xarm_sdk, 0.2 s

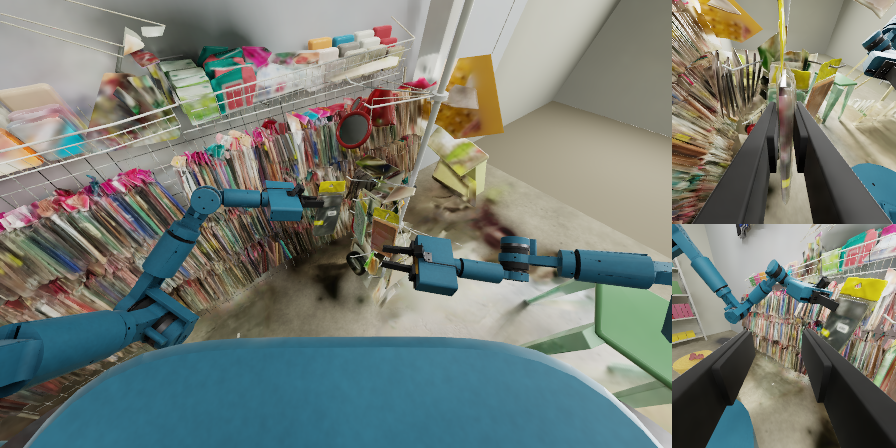R 375 -129 770, 20 98 -1, 98 -20 -1, 39. L 567 54 776, 27 -90 -34, -94 -32 11, 10. Base. Camera 63 2 1268, 65 0 -76, -1 -100 0
right.set_servo_cartesian([374.9, -128.6, 769.8, -131.8, -89.3, 30.4])
right.set_gripper_position(456)
left.set_servo_cartesian([567.0, 53.8, 776.4, 162.1, -69.4, -54.4])
left.set_gripper_position(118)
base.move(0.0, 0.0, 0.0)

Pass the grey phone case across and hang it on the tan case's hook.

right.set_servo_cartesian([375.0, -128.7, 769.7, -130.1, -89.4, 28.6])
right.set_gripper_position(464)
left.set_servo_cartesian([507.0, 23.5, 766.1, 164.0, -72.5, -67.3])
left.set_gripper_position(0)
